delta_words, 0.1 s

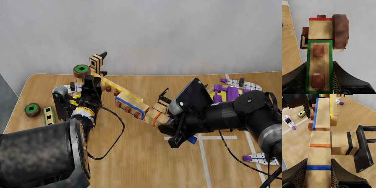R 68 504 282, -67 69 28, 57 23 79, 31. L -136 516 425, 8 20 98, 9 -98 19, 31. Camera 661, 0 80 60, 100 0 0

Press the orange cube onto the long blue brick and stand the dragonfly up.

R right 0 close 12 L right 3 near 1 tipaway 0 close 13
